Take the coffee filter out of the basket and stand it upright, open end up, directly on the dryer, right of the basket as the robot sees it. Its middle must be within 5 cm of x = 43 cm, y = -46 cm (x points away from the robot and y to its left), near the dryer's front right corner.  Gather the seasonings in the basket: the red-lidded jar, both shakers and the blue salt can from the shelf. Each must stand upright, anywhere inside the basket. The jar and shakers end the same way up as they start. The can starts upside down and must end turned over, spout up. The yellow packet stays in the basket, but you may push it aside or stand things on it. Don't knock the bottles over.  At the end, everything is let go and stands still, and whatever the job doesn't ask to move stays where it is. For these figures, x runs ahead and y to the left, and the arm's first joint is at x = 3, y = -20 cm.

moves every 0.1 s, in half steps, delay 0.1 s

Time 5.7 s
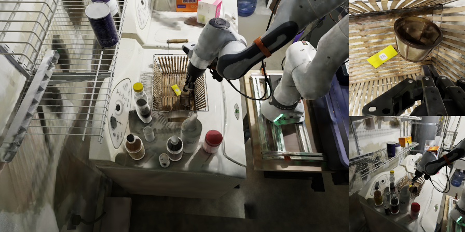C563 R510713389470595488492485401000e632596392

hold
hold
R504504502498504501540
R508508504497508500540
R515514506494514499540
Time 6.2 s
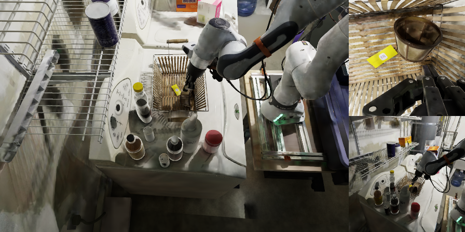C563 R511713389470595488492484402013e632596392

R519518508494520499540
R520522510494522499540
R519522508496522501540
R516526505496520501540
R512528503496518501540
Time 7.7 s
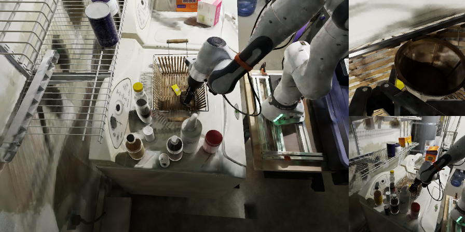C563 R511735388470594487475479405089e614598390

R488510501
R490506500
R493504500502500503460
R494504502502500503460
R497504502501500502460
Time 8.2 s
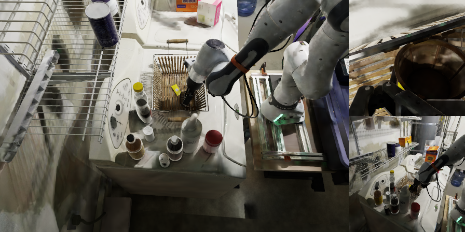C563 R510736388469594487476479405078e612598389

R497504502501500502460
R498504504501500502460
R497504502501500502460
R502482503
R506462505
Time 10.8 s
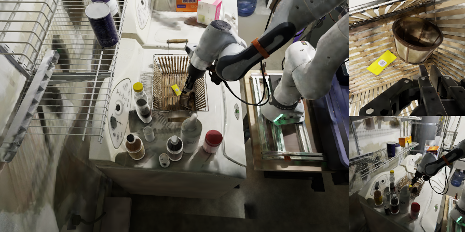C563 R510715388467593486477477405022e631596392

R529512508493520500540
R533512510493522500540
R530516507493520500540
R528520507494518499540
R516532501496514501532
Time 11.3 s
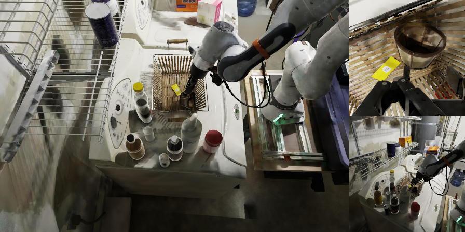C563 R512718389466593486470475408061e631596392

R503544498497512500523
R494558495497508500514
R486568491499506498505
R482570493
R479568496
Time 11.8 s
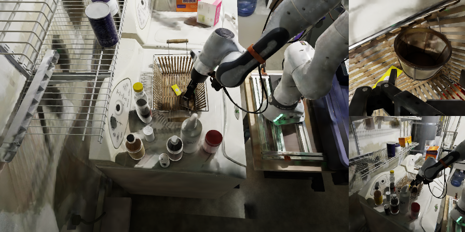C563 R512724388464592486465472410089e626597392

R479554498
R480544500
R486532501
R488524501
R494518502
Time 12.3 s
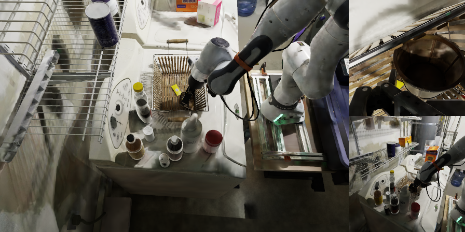C563 R510733387465593486464473411089e615598390

R497512502
R497508502500500500460
R497506502500500500460
R497504502500500500460
R497504502500500500460
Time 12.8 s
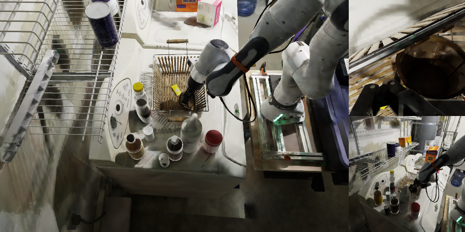C563 R510734387465593486465473410077e613598389

R498504504500500500460
R498504504500500500460
R500504503
R501504502
R501504502
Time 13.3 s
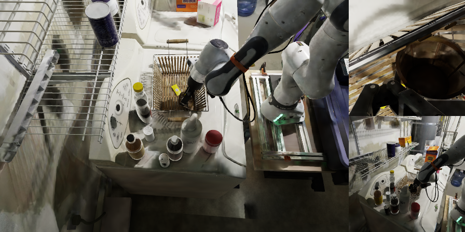C563 R509734387465592486465473410077e613598389

R501504502
R501504502
R503504500
R503504500
R503504500
R503504500
R503504500
R503504500
R503504500
R501496502
R501488502
R501488502
R500480503
R500472503
R500472503
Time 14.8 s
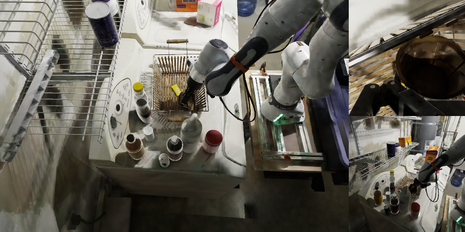C563 R509734388465593487466474410077e613598390

R500466500
R500458497
R502458496
R502462493
R504468492
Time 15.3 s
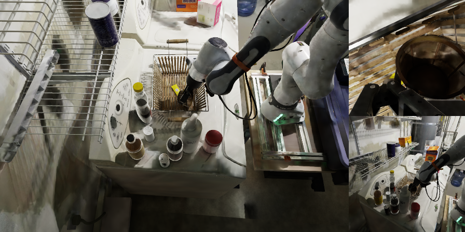C563 R508732389465593488465475410077e614598390

R506472491
R506476491
R507476492
R505476494
R506482495
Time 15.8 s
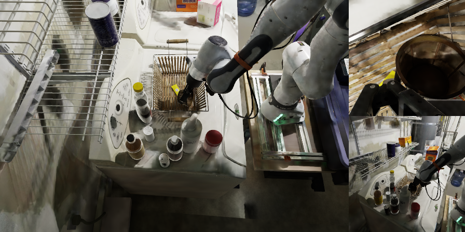C563 R508731388465593487465474410077e616598391

R506490498
R507500500
R507506500
R504508499
R502506499
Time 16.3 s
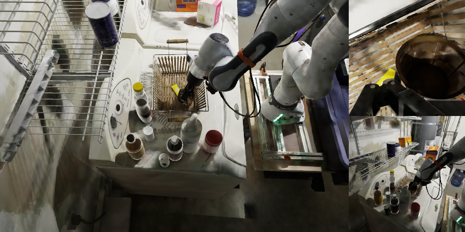C563 R509728388465593486465473411077e619597391

hold
R497502502
R497500502
R497500502
R497500502
R497480502500504497490
R497458502499508496490
R500410503494518489490
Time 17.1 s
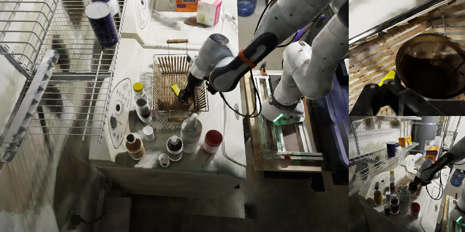C563 R509728388466593487463474411077e621597391

R501370502491526484490
R511346524480540480490
R523340548470550477490
R543382583455562476490
R555426609443568478490
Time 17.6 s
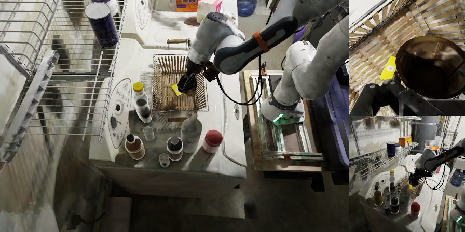C563 R511705394473595484439470427077e634597392

R561468624432574479490
R560492630426576481490
R556498631424576482490
R549496628425576484490
R543494630425576484490
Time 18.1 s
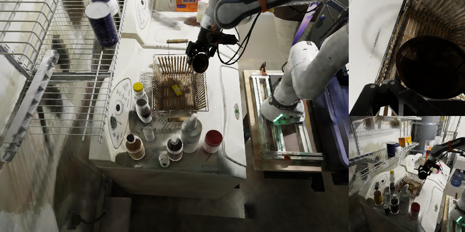C563 R526703420469586459411459480077e641597396

R538494634425578484490
R535496639425578484490
R534496645426578485490
R532502649426578485490
R530506650428576484490
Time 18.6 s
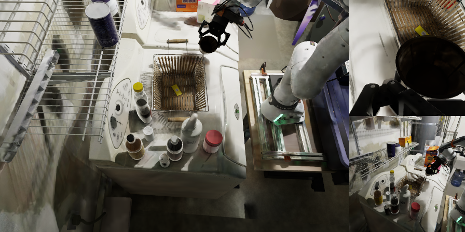C563 R537703442453569444412471538077e635598401

R513538628438566487490
R498568604449554488490
R473602560466534491490
R459626528478520494490
R449630506490508497490
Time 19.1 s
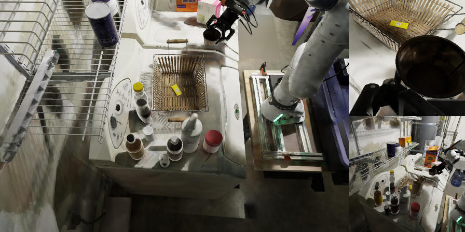C563 R542715460436553444434499575077e615601411

R448628497
R456604501
R463582510502498506490
R472556519503500508490
R475536524504500509490
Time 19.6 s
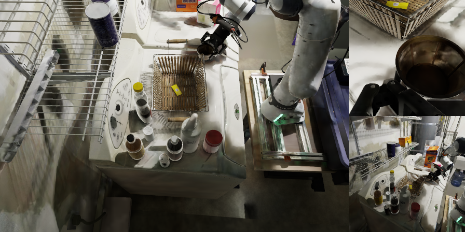C563 R537735456438554443434504575077e598608417

R480516523503500510490
R480502523503500510490
R480498520503502510490
R482498519503502510490
R480498517503502510490
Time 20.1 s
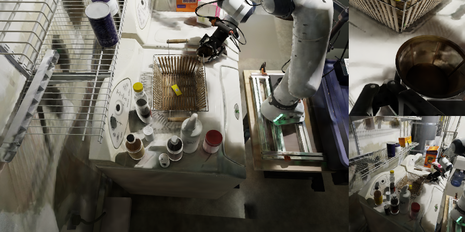C563 R537738457438554443434503575077e594611419

R482498516503502510490
R485498514503500508490
R489498508
R494498505
R496498501
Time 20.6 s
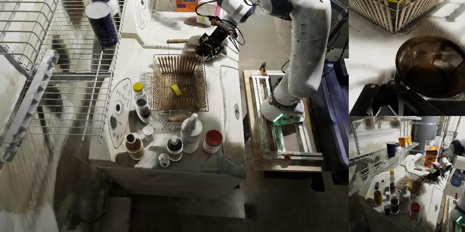C563 R535737459436552444434500575077e593612420

hold
hold
hold
R502498499500500500514
R502498499500500500512
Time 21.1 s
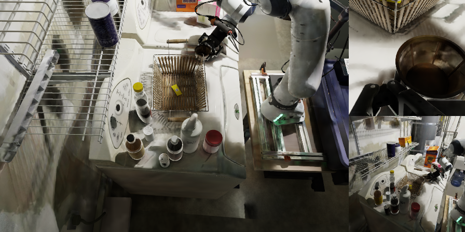C563 R534737459436552444434499575077e592612420

R502498499500500500512
R502498499500500500505
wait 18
R506496501
R508492504
R517476512
R526462521
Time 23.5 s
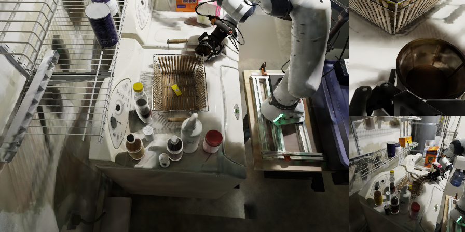C563 R535737459435552444434499575089e594611420

R532434526
R534410529
R525372524
R515344516500502500500
R487326500512498516500
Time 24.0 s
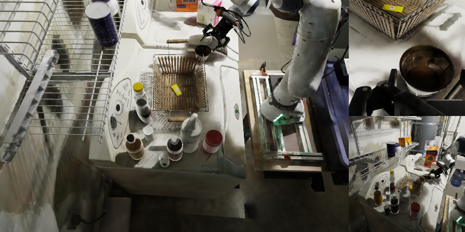C563 R541722464435552444433497574089e605606416

R465320484524492532500
R436344461541486552500
R418374444555482566500
R405398434566480578500
R397412433568480584500
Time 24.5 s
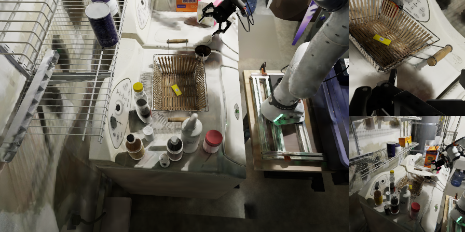C563 R530692459425542448434457562089e625598406

R392418436574480585500
R391420442575482583500
R386424445581488581500
R385426447585492579500
R382432446587500575500
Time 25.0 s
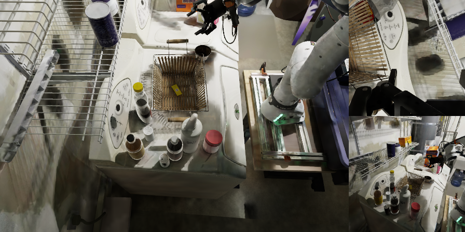C563 R513676448415522452462411526089e633597402

R382436446590504573500
R380442447592512569500
R379448449593518567500
R380456450595524563500
R378462451596530561500
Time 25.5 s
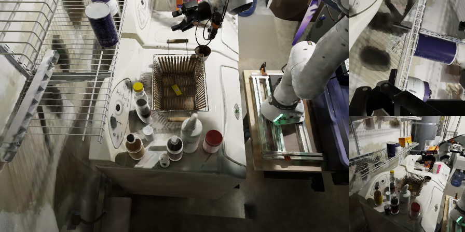C563 R490661436407500464513407466089e631597400

R376468455594534559500
R370474457595538556500
R364478459595540556500
R359478459595538556500
R360478460591536554500
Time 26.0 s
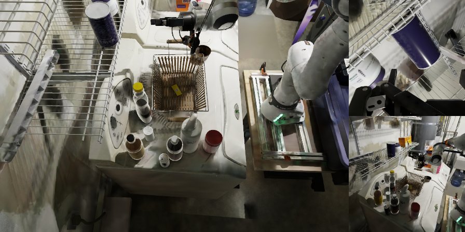C563 R471651426405478479529451418089e622598398

R362484463587536552500
R382492473570530540500
R402500479554522529500
R429508489533514518500
R451508494520510510500
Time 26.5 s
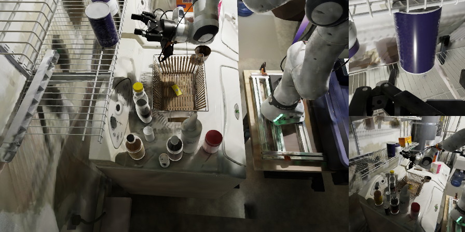C563 R455646420410461482522495403089e606600397

R466510498511506504500
R473512498507504502500
R476512495
R476514495
R478514494
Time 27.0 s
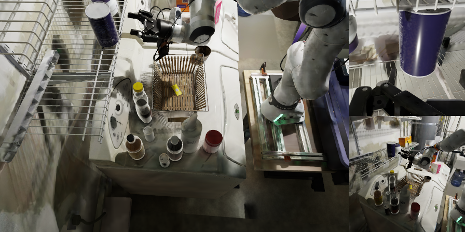C563 R453646420410460482520500402089e603601397

R482512496
R488506497
R496502501
hold
R504496502
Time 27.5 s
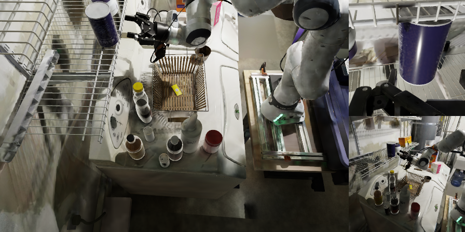C563 R450648420410460482520501402089e599603396

R506496501
R506496501
R506496501
R486498498
R468498494
R451500492
R436506488
R429514486
R426516485
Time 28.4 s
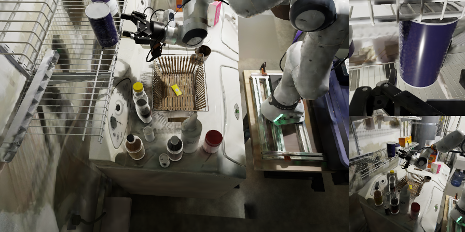C563 R446646419411459482519501402089e597604396

R428516487
R427514490
R431512492
R434512492
R442512493496500495500
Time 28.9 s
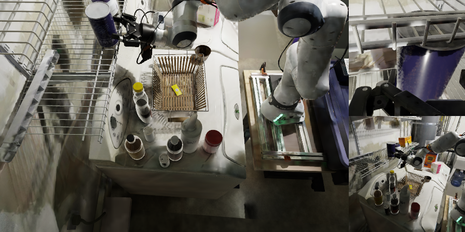C563 R435647416411459482519502402089e589608395

R450512493496500495500
R459512496496500495500
R468512497496498495500
R474510499496498495500
R480510500495498494500
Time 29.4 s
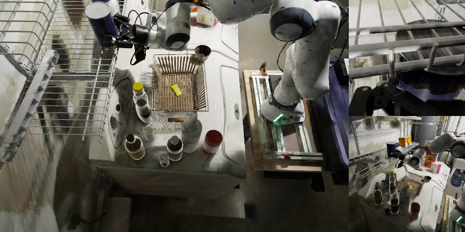C563 R430647415411458482519502402089e585610394

R484510499495498494500
R487510500495498494500
R487510500495498494500
R489510498495498494500
R489508498
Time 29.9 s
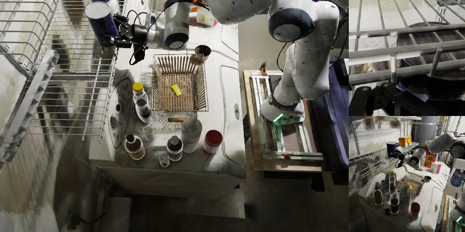C563 R429647416410460482519501402089e584610394

R493506498
R494504499
R497504500
R499504498500500500460
R499502498500500500460
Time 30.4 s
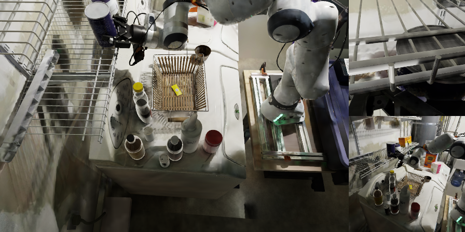C563 R428648416410461483519499402087e583611394

R502502499501500502460
R502502499500500500460
R502502499500500500460
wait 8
R507486500
R514472502
R543468508
R575464513
R616462521
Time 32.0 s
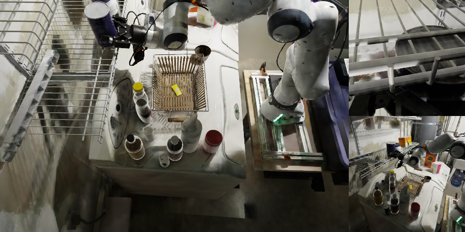C563 R429648416410461483519499402085e586609394

R648458527
R649456525
R638456521
R604456509503498508490
R572458499503498508490
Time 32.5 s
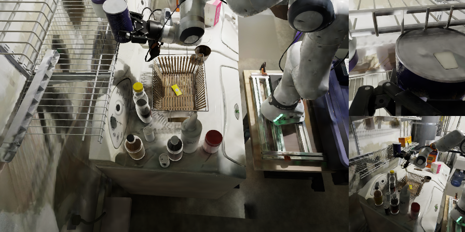C563 R445647420408464484518498402085e597604396

R546462495504498509490
R532464496504498509490
R528466497504498509490
R526464498504498509490
R523468500505500506490
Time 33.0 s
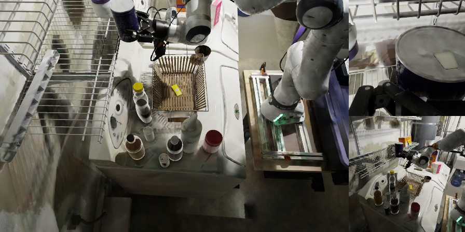C563 R450645420409462483519498402085e602601396

R518476501
R511486502
R503496498
R498504497
R495506496
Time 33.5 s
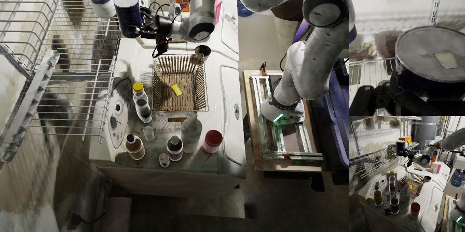C563 R453641420410460483519500402085e605600396

R494506499
R494504502
R494504505
R494504505
R494504505
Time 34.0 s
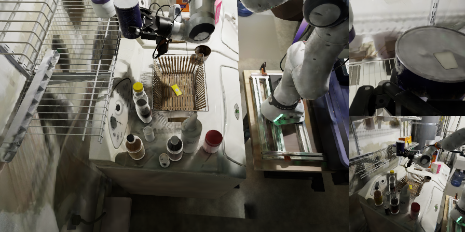C563 R453642420410461482519500402085e605600396

R494502502
R494502502
R494500502
R494498502
R494498502
